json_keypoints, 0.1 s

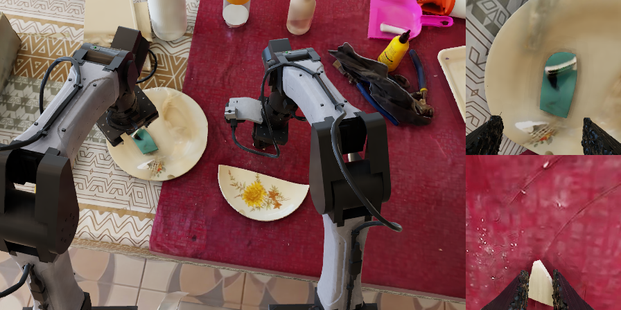R 375 -119 19, -15 20 -97, 98 -12 -18, 19. L 370 147 80, 3 1 -100, 62 -78 1, 58. Camera -10 -9 903, 37 -5 -93, -1 -100 5
{"right": {"points": [393.5, -143.7, 135.0, 356.0, -117.0, 22.5, 394.6, -121.6, 15.5]}, "left": {"points": [366.0, 145.5, 200.1, 394.0, 116.6, 80.6, 345.6, 177.4, 79.8]}}

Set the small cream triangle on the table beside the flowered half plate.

{"right": {"points": [396.9, -149.3, 155.5, 378.6, -115.1, 40.5, 413.9, -117.9, 39.6]}, "left": {"points": [374.4, 140.9, 181.3, 400.2, 117.6, 60.1, 347.8, 174.0, 62.6]}}
